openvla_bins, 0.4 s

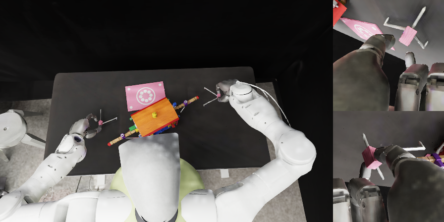R 271 -80 1177, -11 36 92, -9 92 -38, 15, tips -38 -81 196, -36 -102 195, -20 -74 103, 1 -77 96, 20 -84 87. L -358 65 1185, 45 -5 89, -60 -76 26, 27, tips -45 74 199, -42 110 198, -20 74 102, 0 76 96, 18 82 86. Camera 1217, 1 -33 -94

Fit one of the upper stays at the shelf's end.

112 128 120 130 117 116 0 128 128 128 128 128 128 128 128 128 128 128 128 128 128 128 128 127 128 122 126 143 81 128 128 128 128 128 128 128 128 128 128 128 128 128 128 128
